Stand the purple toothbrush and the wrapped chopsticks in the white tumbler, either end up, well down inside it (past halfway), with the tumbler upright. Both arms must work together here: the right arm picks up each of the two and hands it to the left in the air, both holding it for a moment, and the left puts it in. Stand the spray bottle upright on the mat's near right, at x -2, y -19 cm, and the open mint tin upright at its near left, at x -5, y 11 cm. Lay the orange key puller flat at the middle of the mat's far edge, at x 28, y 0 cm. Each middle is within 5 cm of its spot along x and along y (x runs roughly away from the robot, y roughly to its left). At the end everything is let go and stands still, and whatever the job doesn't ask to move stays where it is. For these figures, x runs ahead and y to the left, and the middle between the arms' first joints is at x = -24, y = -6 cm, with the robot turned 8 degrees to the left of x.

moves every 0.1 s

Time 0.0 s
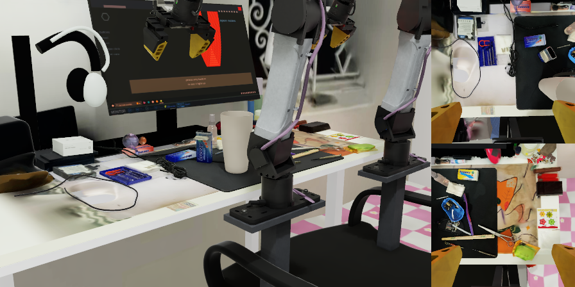C514 R581513606470588536578500563094 L478515519472589536577499564094

R496505499500500499500 L502504507498503500500
R492510497499499498500 L504509514496507500500
R484526492497498495487 L509521531491515499492
R476538487494496493487 L512531543487521499492
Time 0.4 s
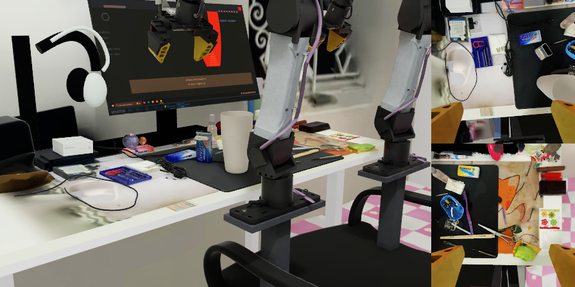C514 R577518604472590533575499566086 L481518525476591534583501556089

R468551482492495491480 L516542556483527498489
R464557480492495490486 L517547562481531498493
R461563480491494488479 L517549564481533498489
R460566480490494488486 L516545564482534499493
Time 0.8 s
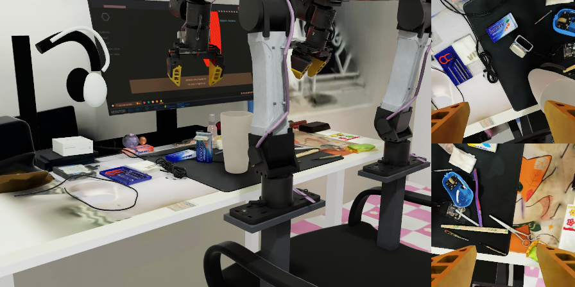C514 R566534597479595521567499574063 L488533543491597521596503528077

R461566481491495488479 L515545561484533499485
R463567481491494488486 L516547558484534499488
R467568482491494489475 L514549547484529498493
R471569483492494489482 L512549537486525498500
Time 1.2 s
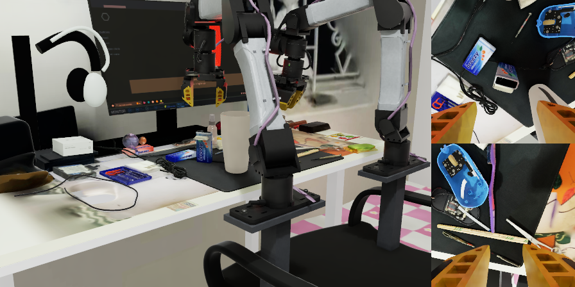C514 R552559590492599507558499581029 L494552567499600505600502490062

R480563486493496491490 L506537519489516499500
R485556488494497492500 L502524506493509499500
R494539493496499495500 L500509499496505500500
R501527495497501496500 L499501499498503500500
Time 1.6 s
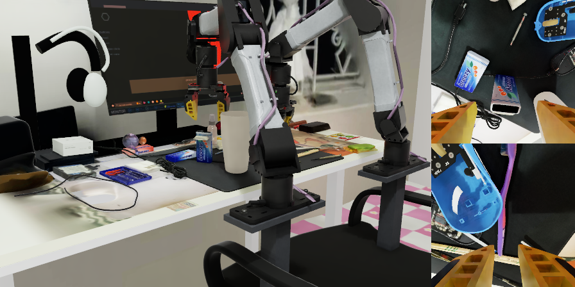C514 R547575588499600502554499584025 L495560571500600499598500480062

R504515495498501497500
R504508495498501497500
R505506495498501497500 L500501498
R506506494497501496500 L500501498
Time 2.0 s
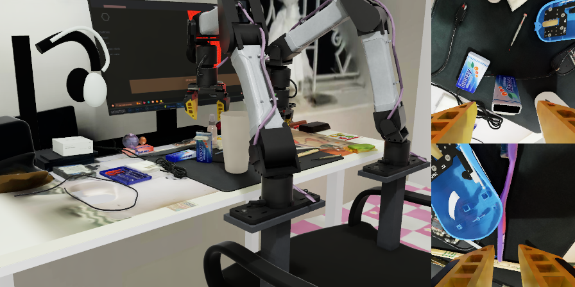C514 R546577588498600503554499584024 L495560571500600499598500479062

R507506493497501496500 L500502497
R507506493497501496500 L501502497
R507505494498501496500 L501501497
R506504494498501497500 L501500498
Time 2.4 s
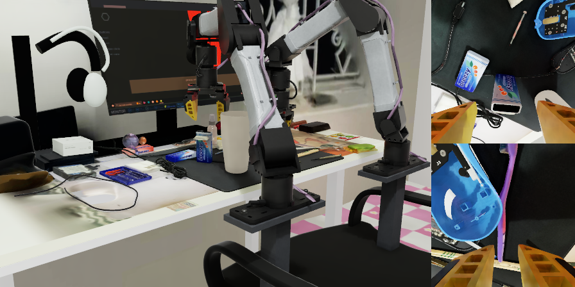C514 R547578587500600501555499584024 L495561571500600498598499479062

R505502495
R503501497
hold
hold
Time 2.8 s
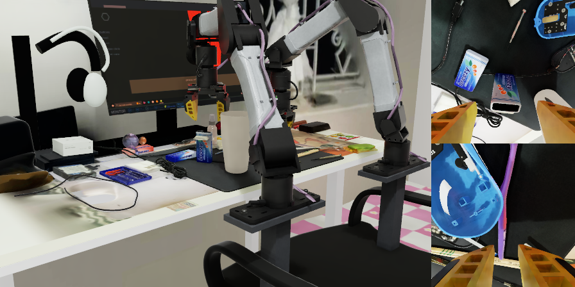C514 R548578586501600500555499583024 L495561570500600497598499479062

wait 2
R500502499500501501500 L498504498499499501500
R500504498499502502500 L497508496497498502500
R500509496499504503500 L496520491492498503500
R499512496499505504500 L495531485488497504500
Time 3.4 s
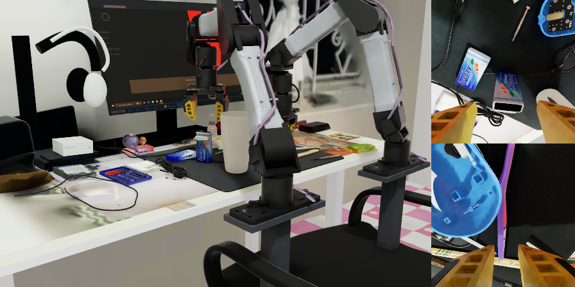C514 R550580585503600499557499583024 L494561570498600496598501479062

R497515496499505505500 L495539481485497504500
R496516497499504505500 L496542479484498504500
R493514499500503505500 L497535482486498503500
R493513501500501504500 L498529485489499503500
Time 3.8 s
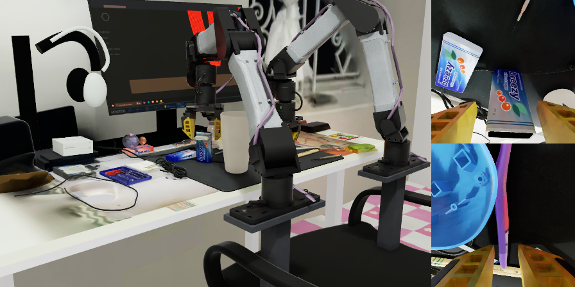C514 R552586583503600497560501580024 L493574564496598479598500480062

R493510502500501504500 L499520489492499502500
R494507501500500503500 L501514491494499502500
R494503501 L501509493496499501500
R494503501 L502507494497498501500
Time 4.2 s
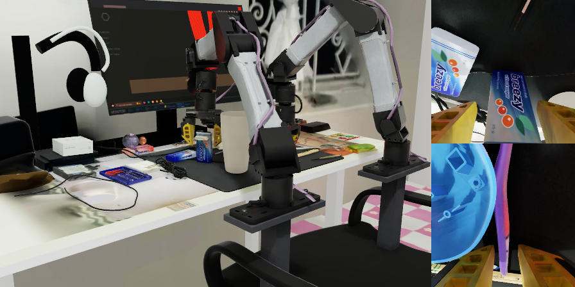C514 R551588583502600497560501580024 L492577563495597475598500480062

R494503501500500503476 L502506494497498501469
R494503501500500503476 L502506494497498500469
R495503500500500503491 L502506494497499500483
R495503500499500503492 L502506494498499500488
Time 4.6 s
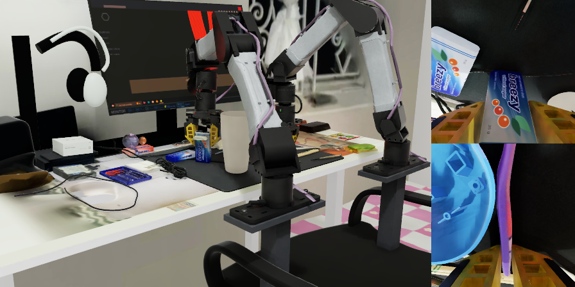C514 R551588583502600498560501580009 L492577563494597475598501480043

R496503499499500502492 L502506494498499500488
R498503499 L502506495498499500488
R499499498 L503502498500499499490
R500495497498500500492 L503498500501499498490
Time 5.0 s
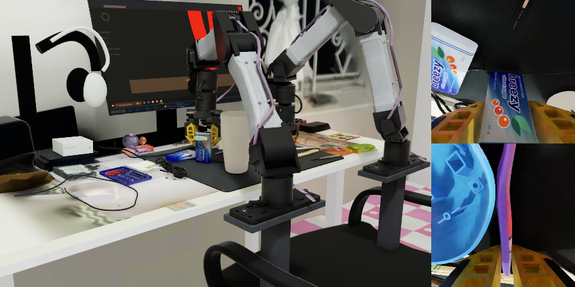C514 R551588583502600498560501580009 L493577562494596474598501481043

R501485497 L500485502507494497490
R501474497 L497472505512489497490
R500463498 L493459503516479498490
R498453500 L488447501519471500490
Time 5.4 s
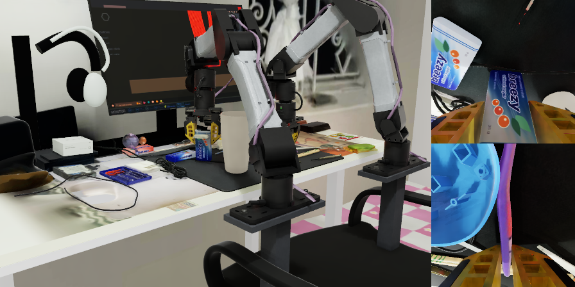C514 R552586582504600495560502580009 L493575562497597477599500487043

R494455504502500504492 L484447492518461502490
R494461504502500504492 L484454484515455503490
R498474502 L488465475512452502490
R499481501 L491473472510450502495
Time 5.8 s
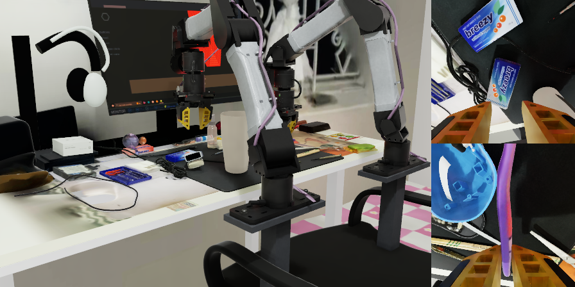C514 R550577583502600496560502580009 L487564557500599488596503527031

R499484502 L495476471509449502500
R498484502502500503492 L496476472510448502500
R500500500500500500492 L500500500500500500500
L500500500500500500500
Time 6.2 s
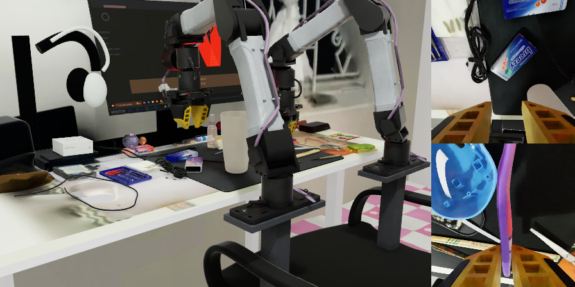C514 R551577583503600495560502580009 L486561547503599490578504562031

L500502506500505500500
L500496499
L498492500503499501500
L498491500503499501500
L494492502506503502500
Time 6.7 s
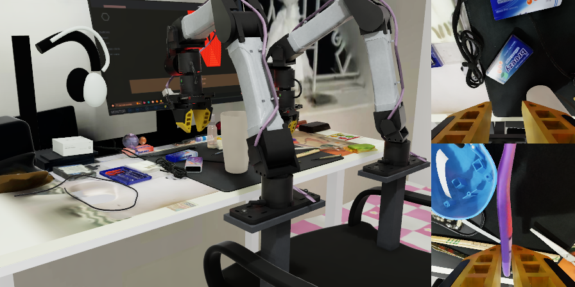C514 R551577583503600495560502580009 L487563548504599488580504560031

L490493503510507503500
L488494504516517505509
L487493505522524506509
L486491507528532508515
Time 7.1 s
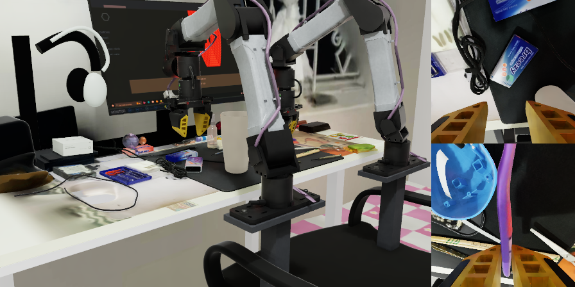C514 R551577583503600495560502580009 L486566545501600496587501549041

L486490511532537509510
L485492513535539510518
L486492515537539511513
L488496514541532512507
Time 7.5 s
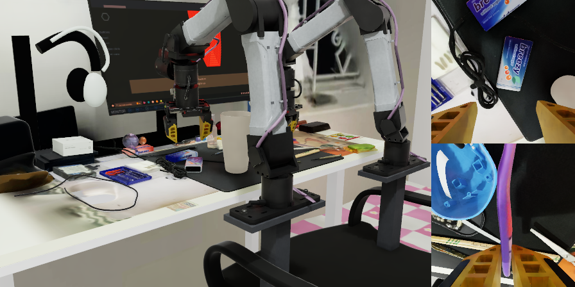C514 R551577583503600495560502580009 L484568541500598517597495523061

L491497512545527512500
L495500509544518511500
L496499510543512510500
L498496514535509508500
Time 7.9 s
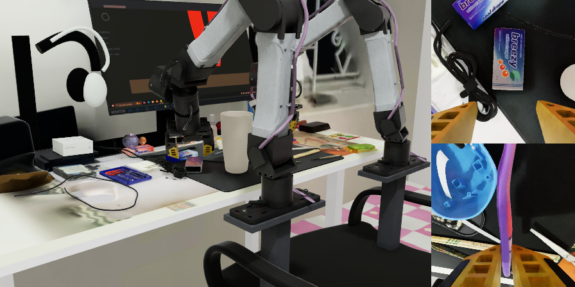C514 R551577583503600495560502580009 L486577535503587549599492507061

L499492515527507507500
L495484519520506507500
L493481518516505507500
L491480516513504507500
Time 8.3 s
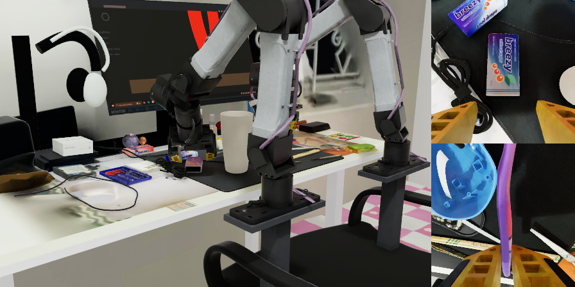C514 R551577583503600495560502580009 L487579536504581559600493504061

L493482512511504506500
L494484510509503505500
L495484509508503505500
L496487507507502504500
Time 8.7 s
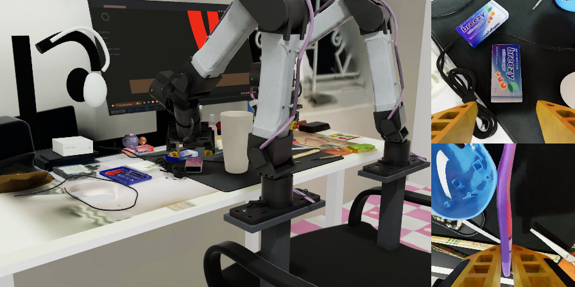C514 R551577583503600495560502580009 L486576538502577564600496502061

L497491505505502502500
L498496502
hold
hold
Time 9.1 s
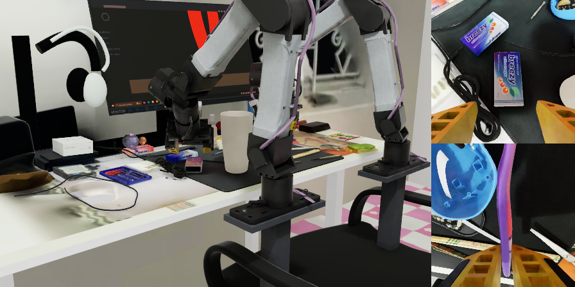C514 R551577583503600495560502580009 L486574539502574567600497500061

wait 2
L500503504499499501500
L500505507
L500512512498499502500
L501520514496498502500
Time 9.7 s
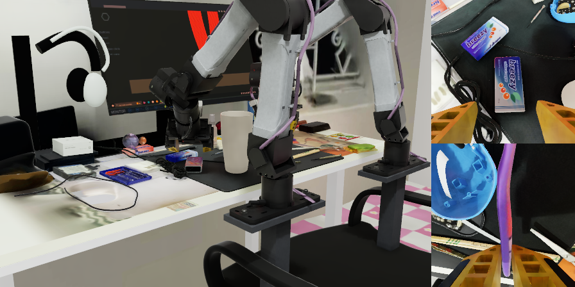C514 R551577583503600495560502580009 L485574541501573568600499499061

L501527515495498501500
L501529515496497501500
L499527513496497501488
L499523511497497501488
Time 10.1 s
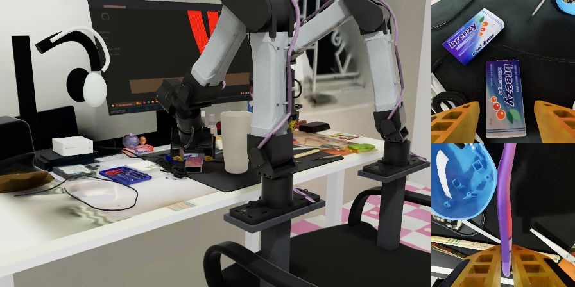C514 R551577583503600495560502580009 L487582546503575566600498498053

L498517507497497501493
L499513504497497501500
L499509501497497501500
L500508500497497500500
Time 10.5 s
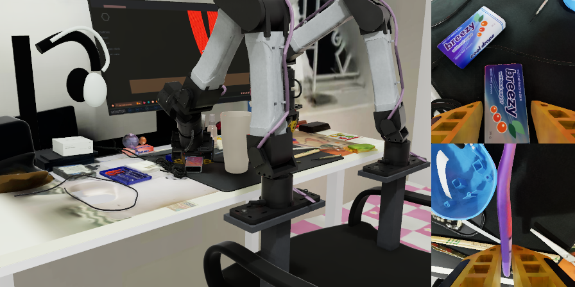C514 R551577583503600495560502580009 L487584548502575566600499498050

L500508499497497500481
L501509498497498500481
L501509498497498500489
L501509498497498500490
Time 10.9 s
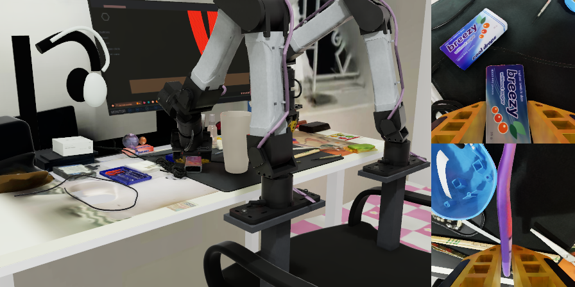C514 R551577583503600495560502580009 L486584549501575566600499499041

L502509496496498499490
L503510495496499499490
L504506492495499498490
L506503491494499497490
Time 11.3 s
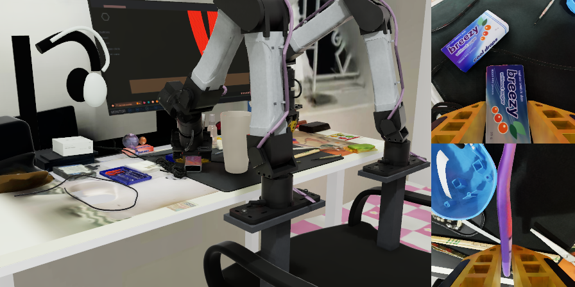C514 R551577583503600495560502580009 L486584549500575567600500500041

L503492488493497494490
L501481485492495491490
L496469485491488486490
L493461486491483481490
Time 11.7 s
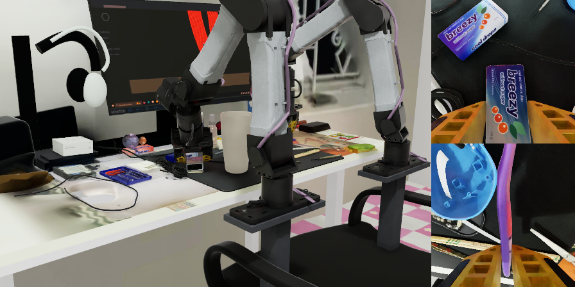C514 R551577583503600495560502580009 L487582546504581559599491506041

L491457487491475476490
L494458485490470472490
L502464480489467469490
L508467477489465467490
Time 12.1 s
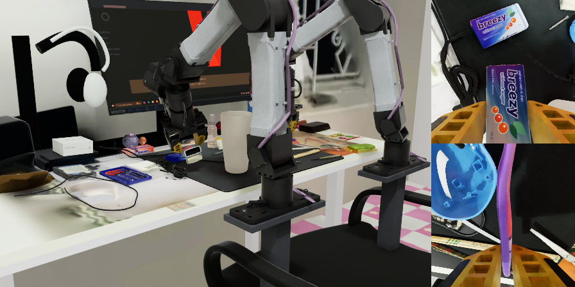C514 R551577583503600495560502580009 L484573543509586551589470535041

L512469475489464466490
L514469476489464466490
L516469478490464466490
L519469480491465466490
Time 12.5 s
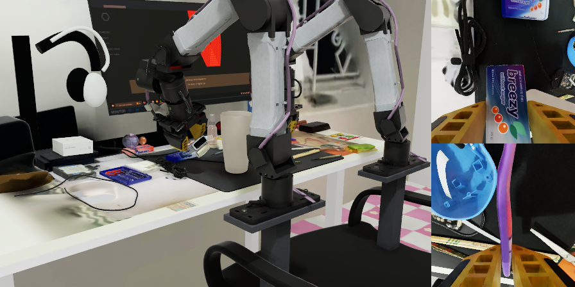C514 R551577583503600495560502580009 L486569535519589542559455568036

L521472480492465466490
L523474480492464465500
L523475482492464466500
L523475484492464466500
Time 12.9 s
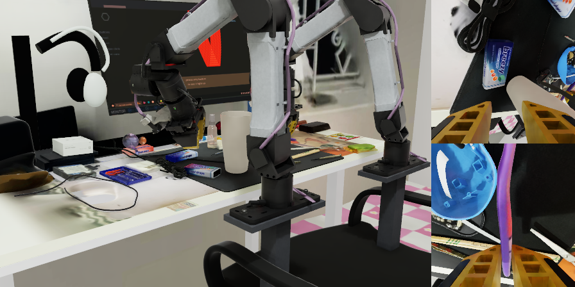C514 R551577583503600495560502580009 L490567529530587540522453585031

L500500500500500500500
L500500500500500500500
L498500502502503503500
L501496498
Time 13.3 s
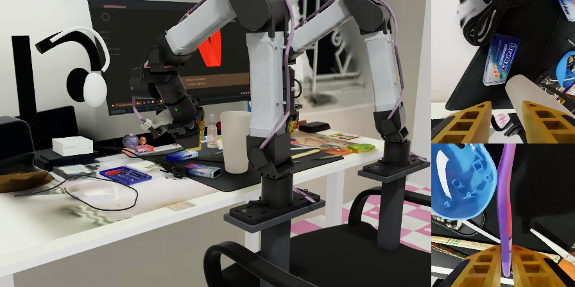C514 R551577583503600495560502580009 L491567528533586539512455588031

L501495499
L501494499
L501494499
L502496499496502501500
L503498498491506502500
L500501501481512506514
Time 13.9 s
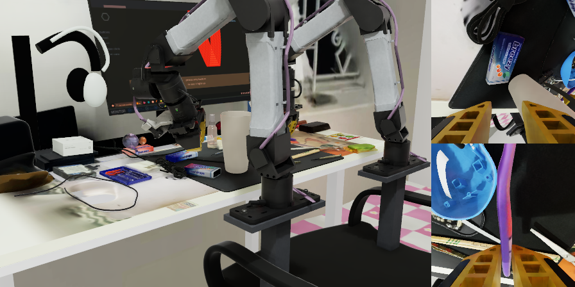C514 R551577583503600495560502580009 L492568528533588534515460590034

L495501506475517509514
L492503511471521512525
L491505510470521513517
L495508507475517511509
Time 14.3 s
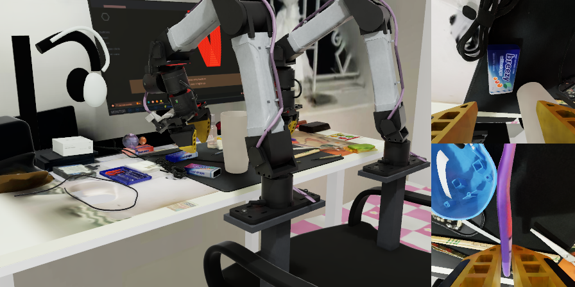C514 R551577583503600495560502580009 L490570534528596508537482591061

L498510504481512508500
L499508497488505505500
L498505495493501503500
L497500496496499502500
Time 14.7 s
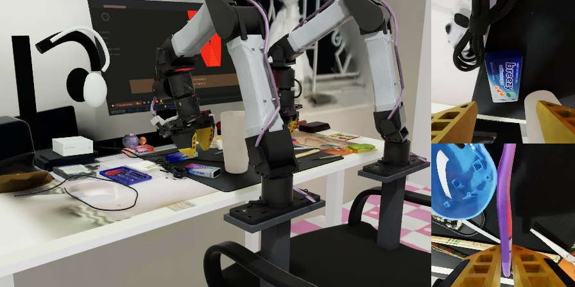C514 R551577583503600495560502580009 L491574536522597491547497588061

L498498497
L499498498
L500498498
L500498498
L500498498
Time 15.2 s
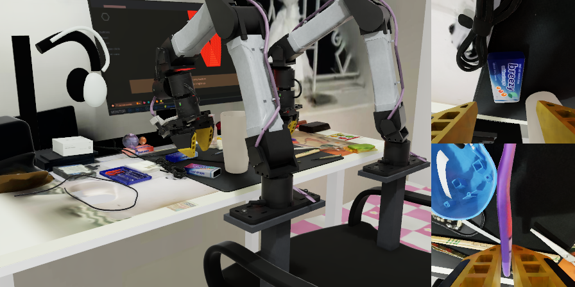C514 R551577583503600495560502580009 L490575536521597490546499589061

L500498499
L500498499
L500498500
L500497501
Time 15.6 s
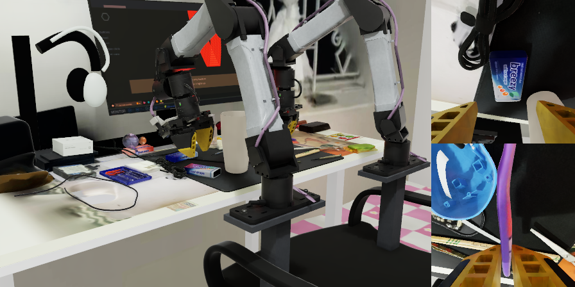C514 R551577583503600495560502580009 L490574535521597489546500589061

L500498501
hold
hold
hold
L500502501501500500495
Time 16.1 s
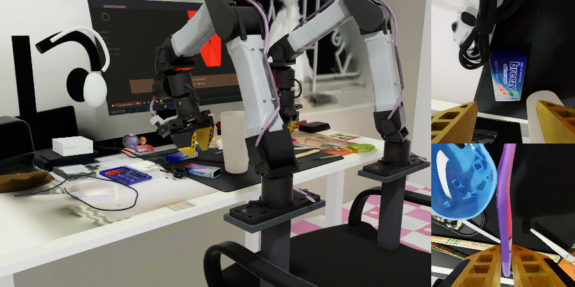C514 R551577583503600495560502580009 L490574535521597489546500589060

L500505502501500501495
L501511503501500501495
L502517504
L504524502501499501500
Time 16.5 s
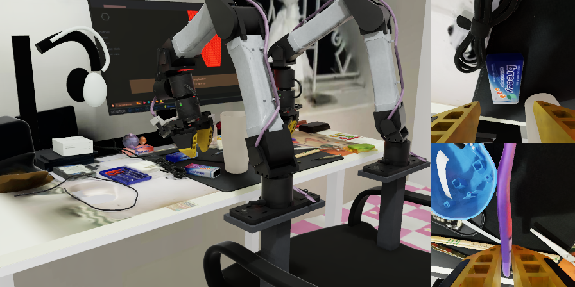C514 R551577583503600495560502580010 L491576536521597490546499589055

L505528500
L505528498
L504526499
L504522499501500500500
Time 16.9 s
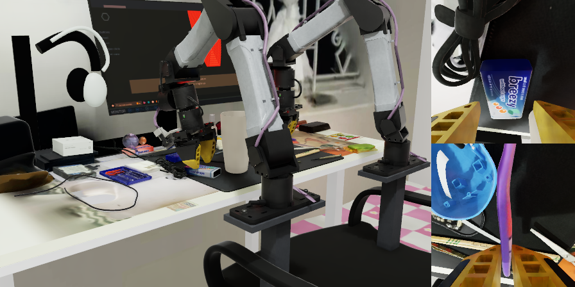C514 R551577583503600495560502580010 L493583535521597489546500589055

L503519500
L503515500
L503512498
L503509498
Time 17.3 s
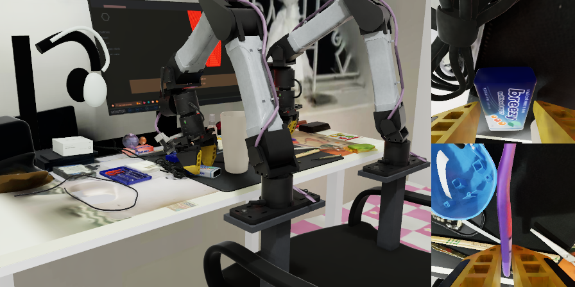C514 R551577583503600495560502580009 L493586535521597489546500589055

L503507498
L503506499500499499495
L503506498500499499495
L503506498499500499494
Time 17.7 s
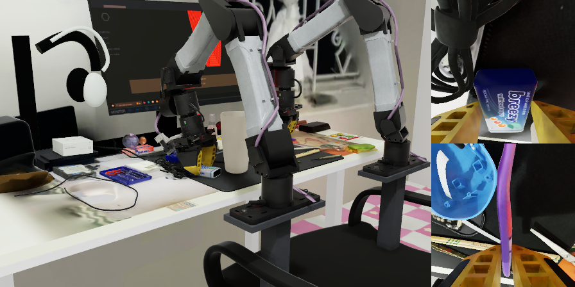C514 R551577583503600495560502580009 L493586535520597490546500589050

L503505498500500499494
L503505498500500499494
L502503499500500499494
L500501500500500500494
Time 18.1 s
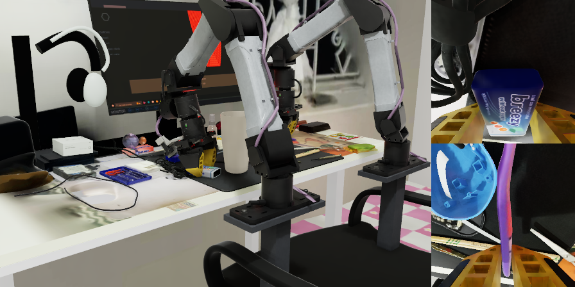C514 R551577583503600495560502580009 L494587534521597489546501589042

L500500501500500500494
L500500500500500500495
L500500500500500500495
L500499500500500500507
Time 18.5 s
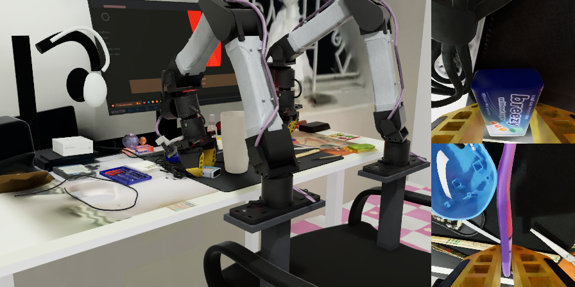C514 R551577583503600495560502580009 L494587534521597489546501589042

L500497500
L500494500
L500492500
L500491500
L499489501
L499489501
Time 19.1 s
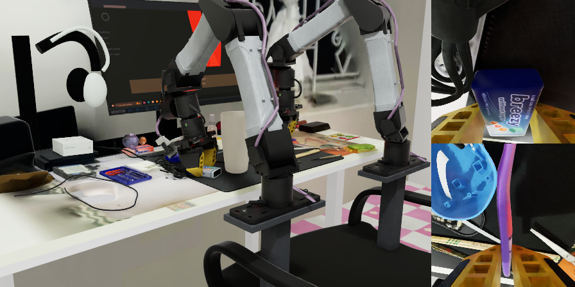C514 R551577583503600495560502580009 L494587534521597488546501589042

L499490501
L499491501
L499491501
L499491501
L499491501
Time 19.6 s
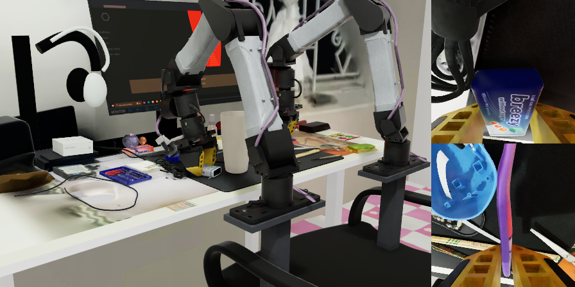C514 R551577583503600495560502580009 L494587534521597488546501589042

L499492502
L499493501
L499495501
L499496501
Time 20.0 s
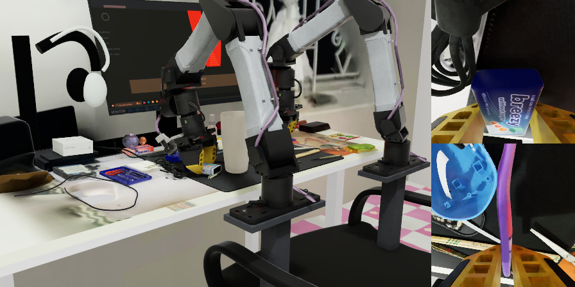C514 R551577583503600495560502580009 L494585534521597488546501589042

L499497501
L499498501
hold
hold
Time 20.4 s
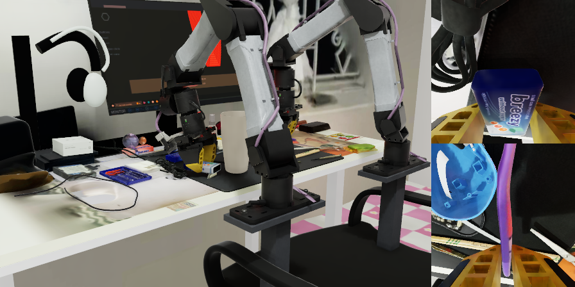C514 R551577583503600495560502580009 L494585534521597488546501589042

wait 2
L500498499
L500494499
L496489494500497500500
L492485489500494500500
L485486479500489500500
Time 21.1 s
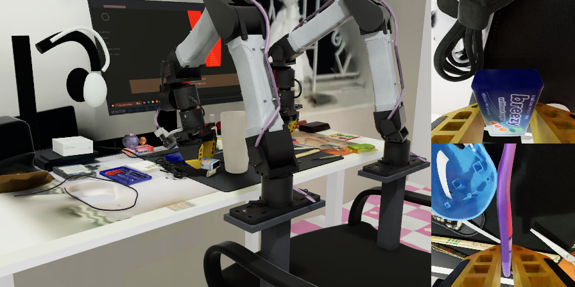C514 R551577583503600495560502580009 L492581533520597490544500590042

L479489470499484500500
L476495462499480499500
L478500457498479498500
L479506453498478497500
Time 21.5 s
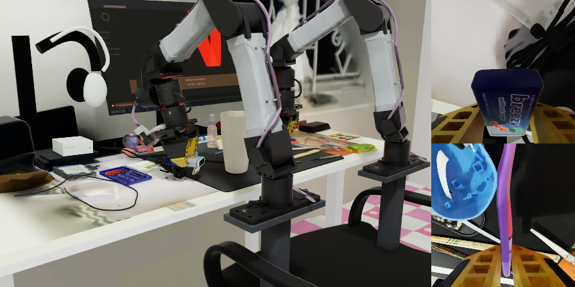C514 R551577583503600495560502580009 L483578523521598496524499597042

L479508454498478498500
L480512457499478498500
L479514461500479499500
L483519470500484500500
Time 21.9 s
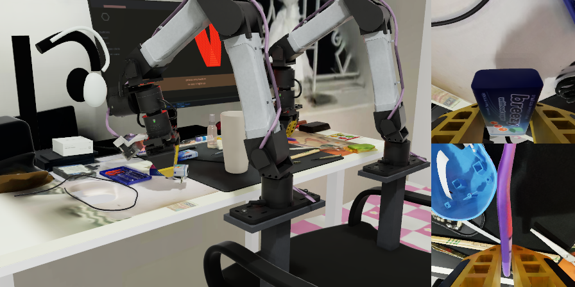C514 R551577583503600495560502580009 L475579509522597500500500600042

L487522477501488500500
L495525487500493499500
L499527493500496498500
L503524496499498497500
